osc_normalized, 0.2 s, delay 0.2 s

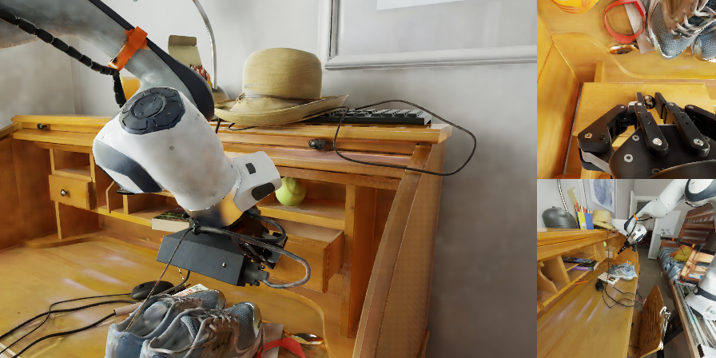R 681 -297 197, 67 8 -74, -11 99 0, 23. Camera 223 -653 452, 78 60 -20, 61 -79 1

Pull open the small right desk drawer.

[-0.001, -0.003, 0.000, 0.000, 0.000, 0.000, 1.00]
